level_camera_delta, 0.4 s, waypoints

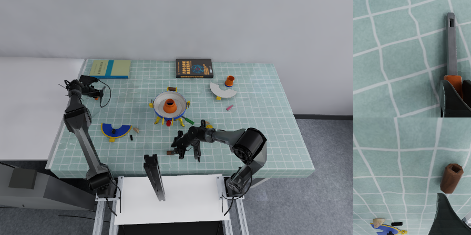R 1 913 366, -50 87 -2, 4 0 -100, 30. L -486 947 744, 13 89 44, 96 -1 -27, 15. Camera 968, 1 85 52, 100 -2 0

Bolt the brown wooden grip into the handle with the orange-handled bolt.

R500500500500500500501 L499456497501500500485
